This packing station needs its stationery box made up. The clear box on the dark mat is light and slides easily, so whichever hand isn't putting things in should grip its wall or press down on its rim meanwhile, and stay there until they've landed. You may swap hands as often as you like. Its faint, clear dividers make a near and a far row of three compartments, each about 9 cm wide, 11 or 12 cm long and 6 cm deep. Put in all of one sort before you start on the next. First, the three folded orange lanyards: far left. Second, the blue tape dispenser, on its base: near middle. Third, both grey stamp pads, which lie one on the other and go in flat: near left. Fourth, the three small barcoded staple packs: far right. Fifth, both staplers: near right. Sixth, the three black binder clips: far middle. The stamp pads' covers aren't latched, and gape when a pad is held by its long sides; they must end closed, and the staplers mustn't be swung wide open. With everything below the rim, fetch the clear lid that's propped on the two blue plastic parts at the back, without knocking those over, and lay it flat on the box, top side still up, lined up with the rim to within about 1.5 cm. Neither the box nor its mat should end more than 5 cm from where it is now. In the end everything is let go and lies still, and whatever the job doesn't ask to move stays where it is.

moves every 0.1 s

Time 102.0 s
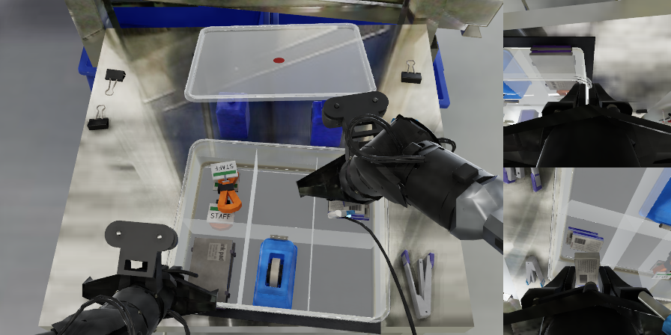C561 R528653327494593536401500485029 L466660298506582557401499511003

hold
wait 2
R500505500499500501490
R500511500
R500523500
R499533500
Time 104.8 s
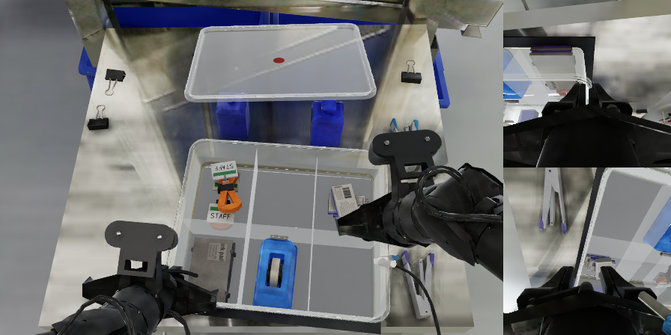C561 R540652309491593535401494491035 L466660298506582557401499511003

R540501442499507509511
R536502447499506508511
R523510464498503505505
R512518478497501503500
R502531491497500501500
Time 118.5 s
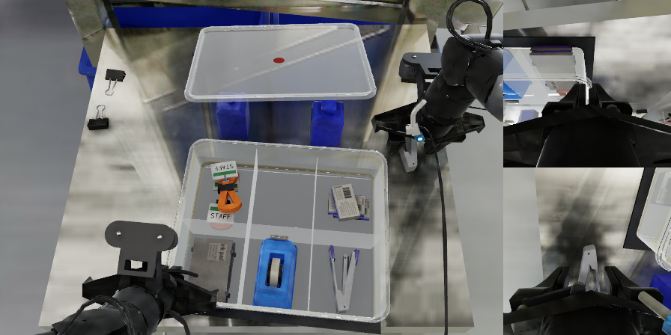C561 R556672350489599507401489497045 L466660298506582557401499511003

R499505498
R499502499
hold
R499500499500500500464
R499500499500500500464
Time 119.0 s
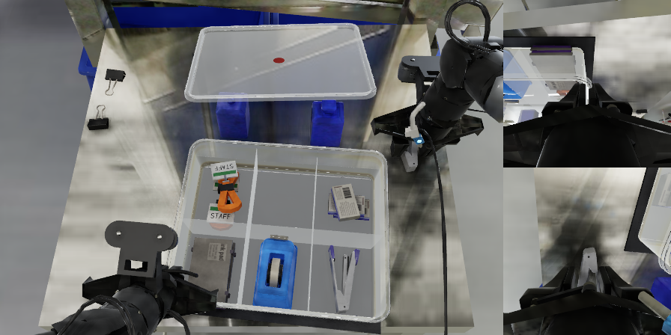C561 R556673350489599506401489497024 L466660298506582557401499511003

R499500500500500500479
R500499500500500500492
R500499500500500500492
R500499500500500500492
R500490500502500501490
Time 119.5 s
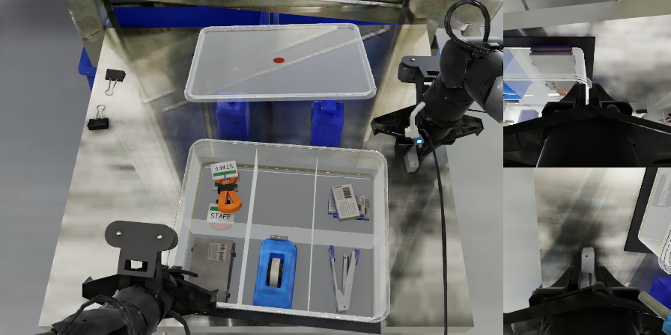C561 R556673350489599506401489497017 L466660298506582557401499511003

R500482500505500501490
R500459499508500502490
R500439501511500502490
R495441491509500502490
R489452480507500502490
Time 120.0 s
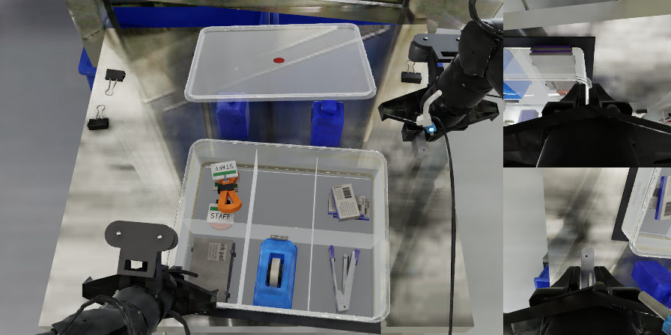C561 R556659349487598514401488496017 L466660298506582557401499511003

R479473459501502500490
R469489442496502499490
R465498433493503497490
R466500431494503496490
R467500431495504495490
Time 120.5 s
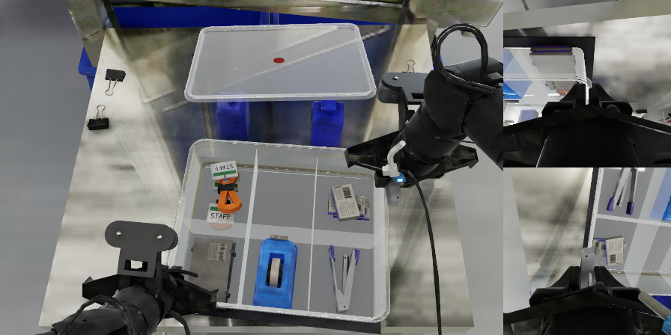C561 R540652324488599510401489498017 L466660298506582557401499511003

R467501431496504495490
R468502432498504496490
R469503434499504496490
R477505450500503496490
R484507465501503496490
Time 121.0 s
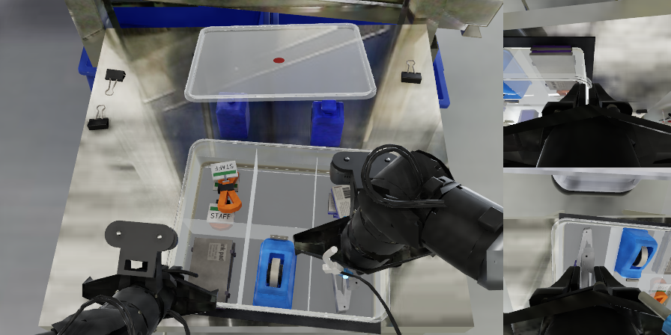C561 R525652296492599507400492501017 L466660298506582557401499511003

R494507484501502497490
R500506496501501497490
R502504504
R502504505
R502504506
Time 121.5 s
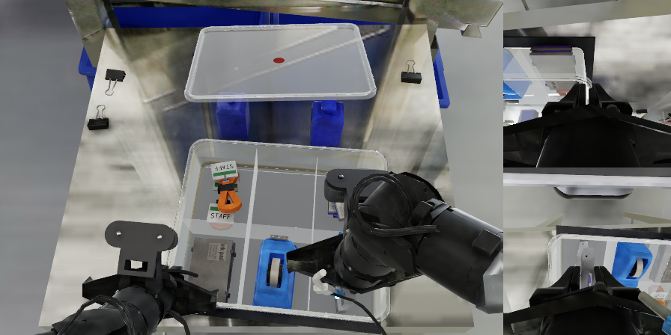C561 R524652293493599507400493503017 L466660298506582557401499511003

R502504506
R501504505
R500503503
R500503502
hold
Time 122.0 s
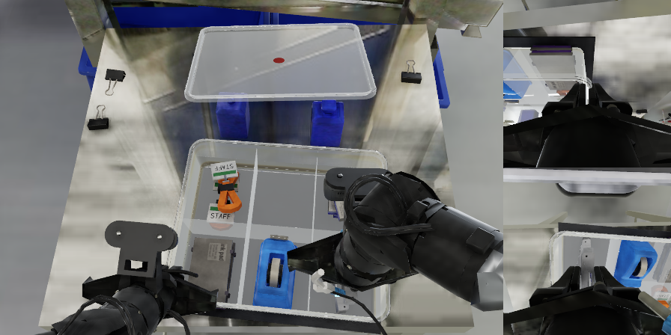C561 R525653294495600508400495502017 L466660298506582557401499511003

hold
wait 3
R499503500
R499508500499500499490
R499519500498501497490
R501529499496501496490
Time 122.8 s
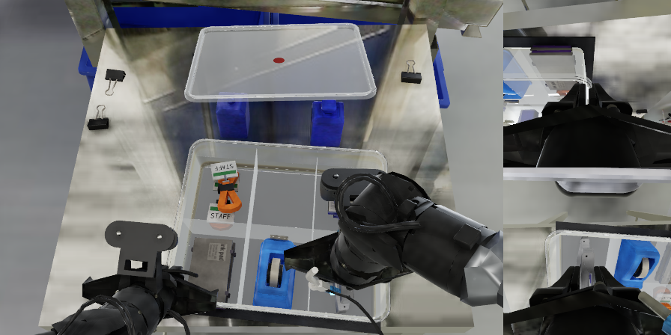C561 R524656295496600507400496503016 L466660298506582557401499511003

R502532498497501497490
R503530498498500498490
R502521498
R502513497
R503507497
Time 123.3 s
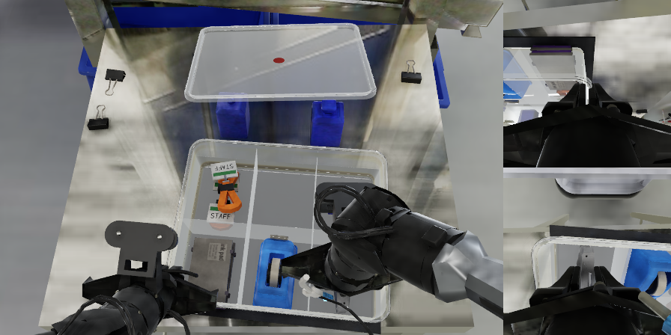C561 R523665295498600506400497503016 L466660298506582557401499511003

R504504497
R504503497
R504503496
R504503496
R503502497
R503501497
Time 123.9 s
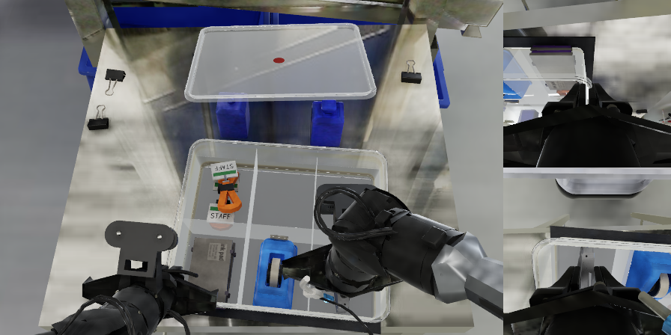C561 R524666295498600506400498503016 L466660298506582557401499511003

R502501498
R502501498
R502501498
R502501498
R502501498
R502501498
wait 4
R500492500503500503514
R500484500506500506513
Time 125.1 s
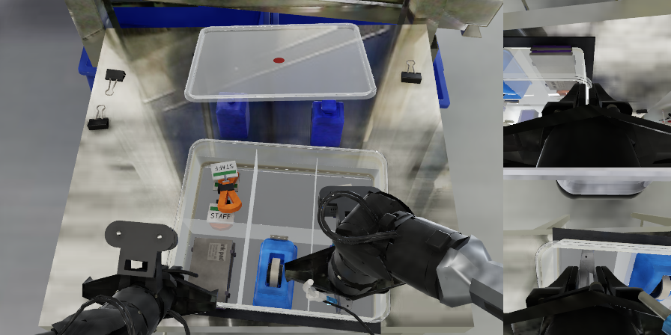C561 R525666294498600506400498503025 L466660298506582557401499511003

R499462501508500508507
R496441504509500510500
R497433512511500510500
R500432519512500509500
R508451542511501505500
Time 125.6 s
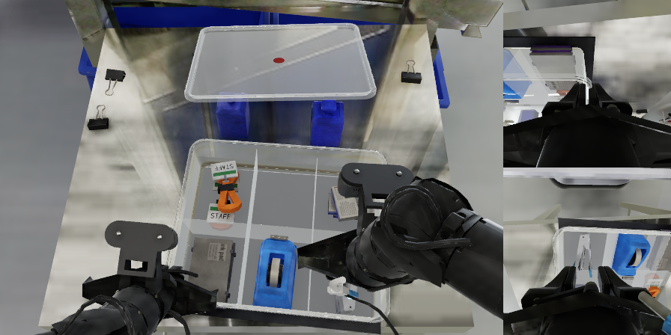C561 R526647295489598516401488503028 L466660298506582557401499511003

R517469564510502500500
R522483579509502497500
R524489585509502496500
R525490586509502497513
R525488587510502498513
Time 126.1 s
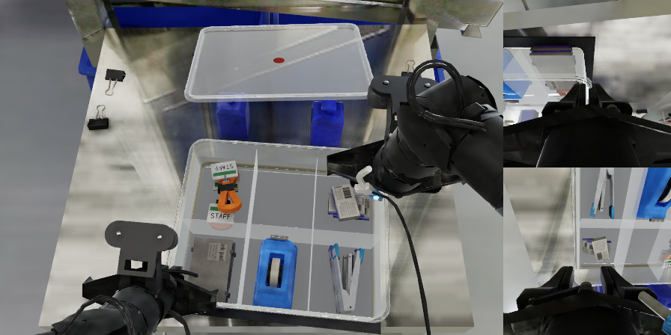C561 R537644323495597522401493508038 L466660298506582557401499511003

R526487587511501499514
R526485587512501500509
R527483586514501501505
R527481586515502502500
R527479587516502502500
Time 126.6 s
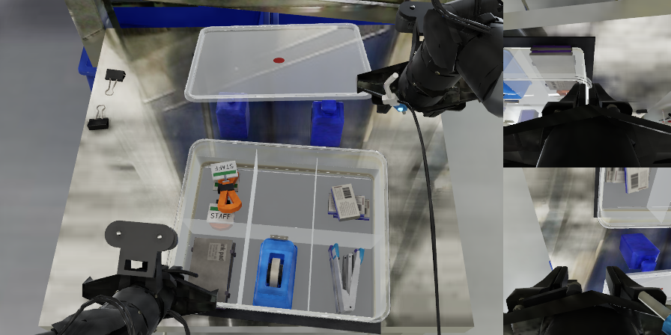C561 R550646356499596529401495511049 L466660298506582557401499511003

R526478588517502502500
R526491584516501502500
R525504580516501502500
R519513563513501502500
R513515549511500502500
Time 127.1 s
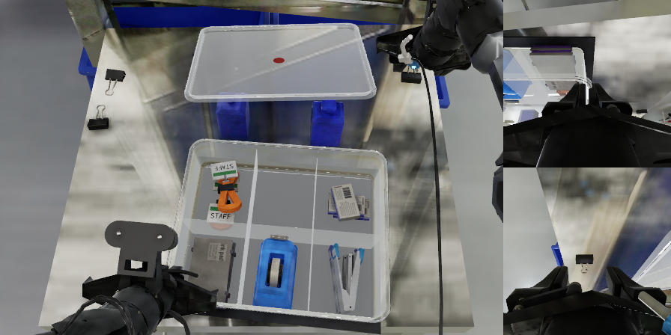C561 R561659381500594534401496513049 L466660298506582557401499511003

R505497533511500503500
R500479525512499503500
R499463520514499503500
R499457519515500503500
R499456518514500503500
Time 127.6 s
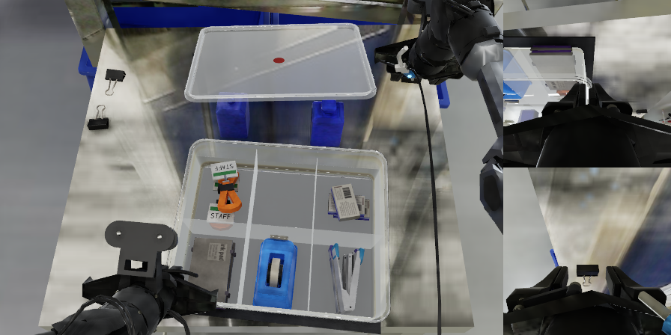C561 R563670385500595532401496513049 L466660298506582557401499511003

R499457516513500503500
R500457516513500503500
R500457515513500503500
R500461514512500502500
R500471510509500501500
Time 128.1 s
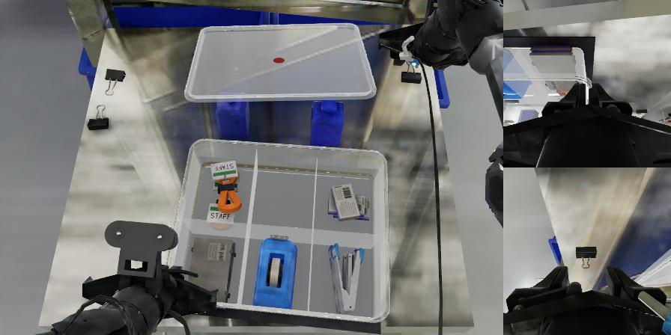C561 R563663388499592539401494513049 L466660298506582557401499511003

R499485506505500501500
R499496502
hold
hold
hold
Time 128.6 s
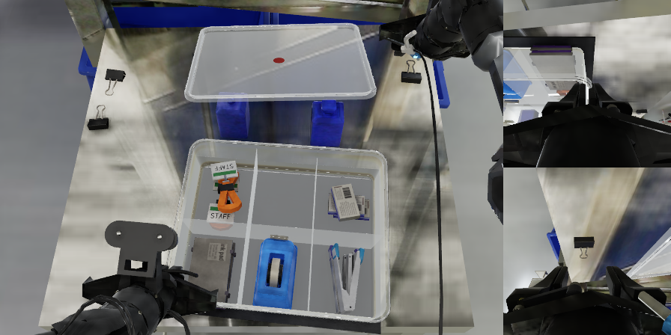C561 R563659390499590543401492512049 L466660298506582557401499511003

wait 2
R501507499498500499500
R501513499496500499500
R501526499494500499500
R500538499492500499500
R500540498493500499500
R500535498495500499500
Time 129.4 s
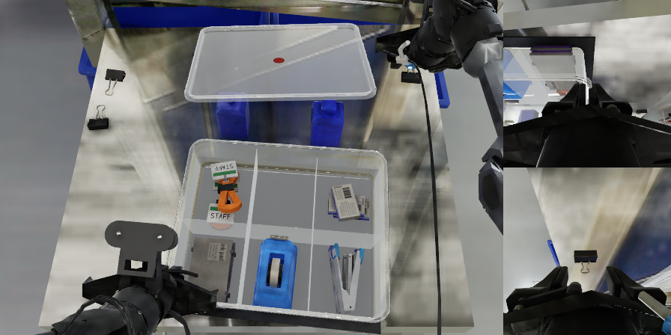C561 R563667390499592539401494513050 L466660298506582557401499511003

R500522498497500500500
R500514499
R500510498
R501509498
R501509498
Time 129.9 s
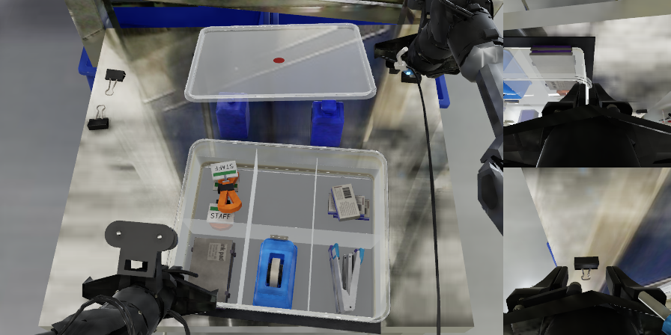C561 R563671390499592538401494513050 L466660298506582557401499511003

R501508498
R500507498
R500504498
R500502498
hold
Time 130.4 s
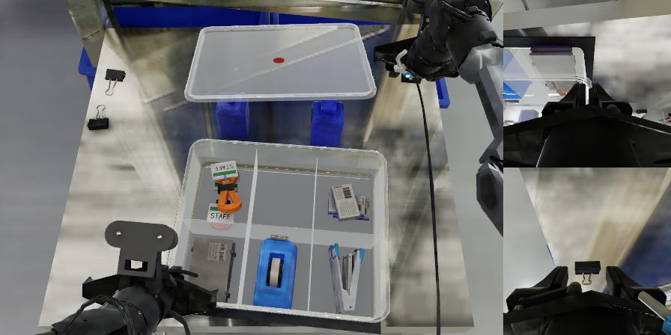C561 R563673390499593537401494513050 L466660298506582557401499510003

R500500499499500500470
R500499500500500500470
R500499500500500500484
R500499500500500500489
R500499500500500500489
R500499500500500500489
R500491500501500500490
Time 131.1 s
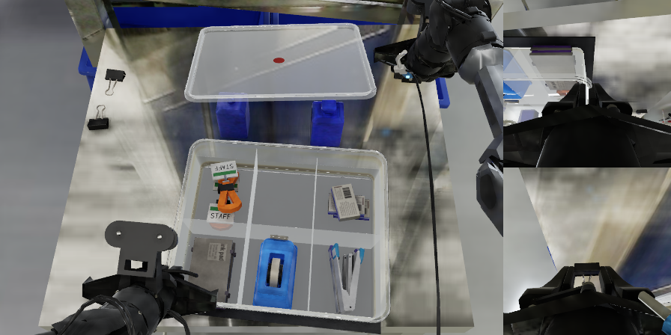C561 R563673389499593536401494513032 L466660298506582557401499510003

R500482500502500500490
R498460498505498500490
R496439496508497500490
R484426482508487500490
R471426468506477498490
